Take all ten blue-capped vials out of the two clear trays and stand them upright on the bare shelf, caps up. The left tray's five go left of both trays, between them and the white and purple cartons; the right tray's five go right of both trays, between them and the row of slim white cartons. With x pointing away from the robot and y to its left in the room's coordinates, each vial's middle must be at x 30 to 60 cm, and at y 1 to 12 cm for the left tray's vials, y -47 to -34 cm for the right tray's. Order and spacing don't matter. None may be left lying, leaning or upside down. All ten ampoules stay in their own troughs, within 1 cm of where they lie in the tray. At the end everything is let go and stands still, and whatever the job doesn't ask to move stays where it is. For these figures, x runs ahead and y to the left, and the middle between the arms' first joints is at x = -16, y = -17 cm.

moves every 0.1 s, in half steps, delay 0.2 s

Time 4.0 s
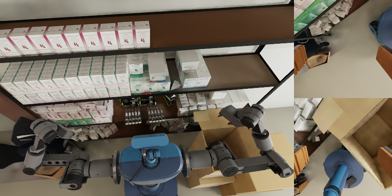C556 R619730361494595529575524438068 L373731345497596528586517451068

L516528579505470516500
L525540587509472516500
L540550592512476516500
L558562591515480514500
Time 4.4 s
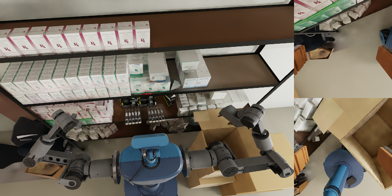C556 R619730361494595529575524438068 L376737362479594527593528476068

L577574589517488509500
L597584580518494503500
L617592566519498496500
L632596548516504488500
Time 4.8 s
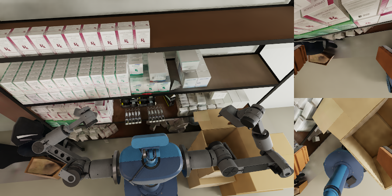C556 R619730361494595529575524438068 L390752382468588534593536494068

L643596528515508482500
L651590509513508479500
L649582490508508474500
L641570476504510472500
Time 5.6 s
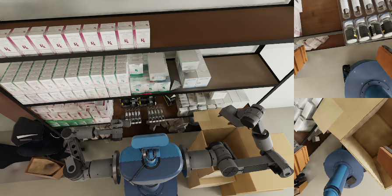C556 R619730361494595529575524438068 L450788385498588548599506492068

L512502497
L499498503
L498498504
L498496504
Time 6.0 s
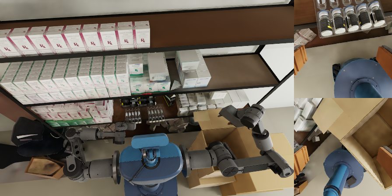C556 R619730361494595529575524438068 L458791382505588547600499491068

L498496504
L499498505
hold
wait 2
R497500502
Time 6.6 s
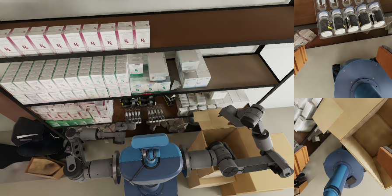C556 R619730361494595529575524438068 L458791382505588548600499491068

R487504505499500503500
R474506511498502508500
R461510516495502512500
R448514521495502515500
R434518522493504520500
R423520522491506524500
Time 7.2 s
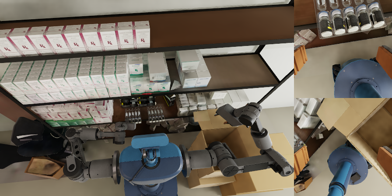C556 R612732364488595528572528436068 L458791382505588548600499491068

R413522521487508526500
R403524520485510530500
R393526516480512533500
R386524511474514536500
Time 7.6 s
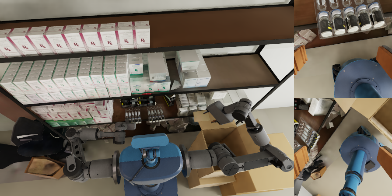C556 R597735368473594522564535431068 L458791382505588548600499491068

R379522508471518538500
R375522503465520539500
R375518501461522541500
R377512500455526542500
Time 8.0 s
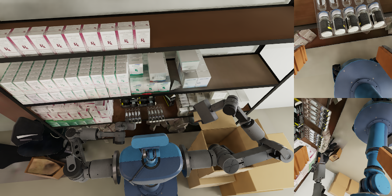C556 R572740371450586511544536418068 L458791382505588548600499491068

R380508500450530541500
R384504503444532539500
R390502506440534540500
R400502512436536537500
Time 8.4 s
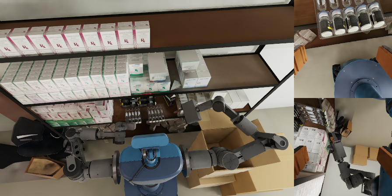C556 R541743372423564496512509401068 L458791382505588548600499491068

R410504520435536536500
R419510528431538533500
R432516535428540531500
R443524540428540528500
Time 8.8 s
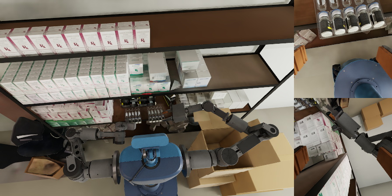C556 R520743376407537496488460409068 L458791382505588548600499491068

R453536543427540526500
R464546542429540525500
R473556541431538521500
R481566539432538519500
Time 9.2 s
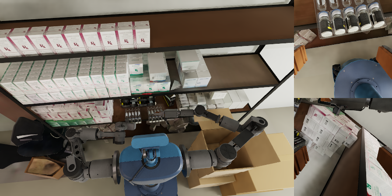C556 R508749385402517512479416450068 L458791382505588548600499491068

R490572534435536515500
R496578525440534512500
R501580518446532511500
R506578510449530509500
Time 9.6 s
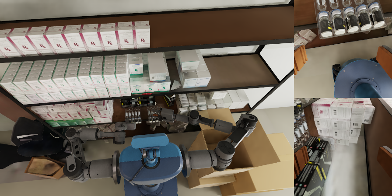C556 R505763394407516532485401504068 L458791382505588548600499491068

R508574507456528507500
R508568502462524506500
R508558498470520504500
R509546495474516503500
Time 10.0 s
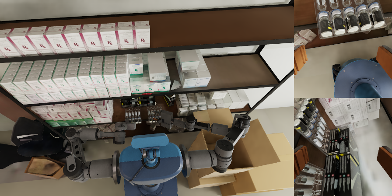C556 R507780396414524545497409542068 L458791382505588548600499491068

R506534494482510501500
R503518498491506501500
R502506499
hold
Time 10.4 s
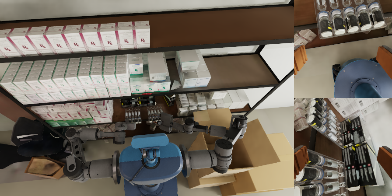C556 R508789396419530550504418557068 L458791382505588548600499491068

hold
hold
hold
R498502504488510503460 L497502506497498502460
R496504509478522506460 L494504513495496503460
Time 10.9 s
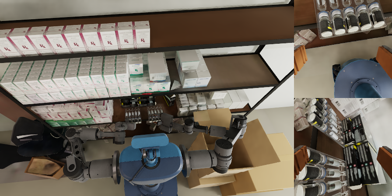C556 R508789396419531550505418558068 L458791382505588548600499491068

R493504508476524507480 L495504515495496503480
R492504509476524507491 L496504516495496503491
R492504509476524507500 L495506515494496506500
R492504507476524507500 L495506515494496506500
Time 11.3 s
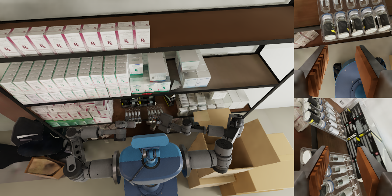C556 R508791397425535556515427567027 L457792385502589545600501493026

R492504507477524509500 L496504516495496503500
R493504508477522509500 L493504516495496503500
R493504508476524507500 L493506516495496503500
R493504508476524507500 L495506515493496504500
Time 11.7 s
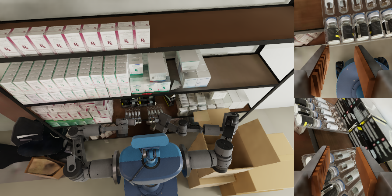C556 R506792399435543563535444575025 L456793389497591541600504497024

R492504507476524507500 L495504515493496504500
R492504507476524507500 L496504516495496503500
R490502506479524508500 L496506516495496503500
R493504508479524508500 L495506515495496503500
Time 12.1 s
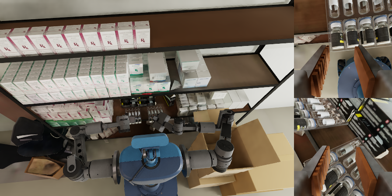C556 R505793401445552565553461575025 L454794392494593537600507499024

R492504507476524507500 L495506515495496503500
R492504507476524507500 L495504515493496504500
R492504507478524506500 L495504515493496504500
R493504508478526506500 L495506515495496503500
